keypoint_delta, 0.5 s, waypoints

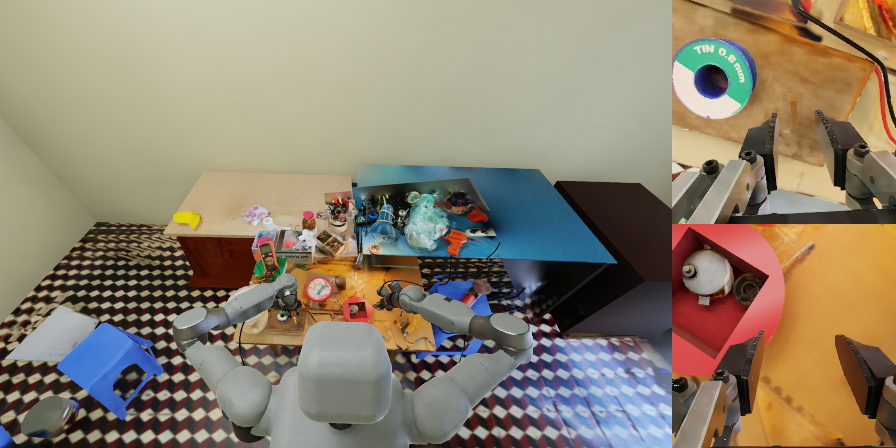R 214 1225 630, -28 89 36, 79 1 61, 49. L -196 1245 572, 0 100 0, 94 -1 34, 24. Camera 1317, 0 72 69, 100 -1 0

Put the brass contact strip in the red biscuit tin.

R570545503517504515522503491 L500502499503500503494500500
